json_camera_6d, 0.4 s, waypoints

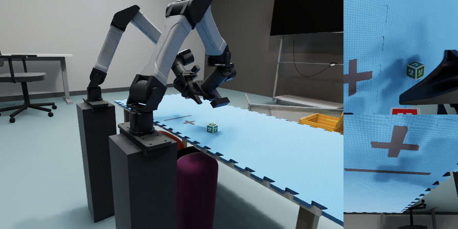R 79 -95 963, -50 54 67, -73 16 -67, 74. L 63 -101 968, 46 83 -30, 51 -53 -68, 29. Camera 312, 1 -96 -27
{"right": {"position": [0.079, -0.095, 0.963], "rotation": [0.469, 0.825, -0.317, -0.728, 0.157, -0.668], "gripper": 0.074}, "left": {"position": [0.063, -0.101, 0.968], "rotation": [0.726, -0.160, 0.669, 0.508, -0.531, -0.678], "gripper": 0.029}}

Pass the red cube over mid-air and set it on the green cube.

{"right": {"position": [0.078, -0.094, 0.963], "rotation": [0.468, 0.825, -0.318, -0.728, 0.155, -0.668], "gripper": 0.033}, "left": {"position": [0.063, -0.101, 0.968], "rotation": [0.725, -0.160, 0.669, 0.509, -0.531, -0.678], "gripper": 0.000}}
